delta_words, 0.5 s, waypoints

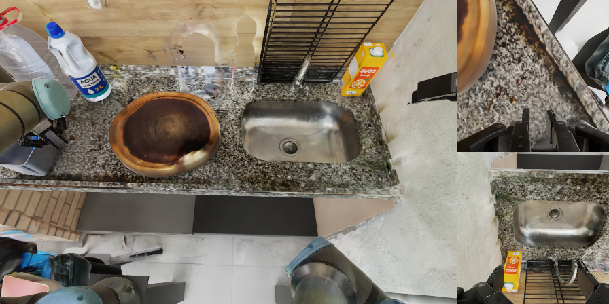R 361 325 273, 2 87 49, -100 1 2, 87. L -520 621 359, -1 100 -4, -59 -4 -80, 22. Camera 745, -1 89 46, 100 1 0

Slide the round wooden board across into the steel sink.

L right 65 down 20 near 5 tipaway 1 ccw 35 tipleft 1 open 1
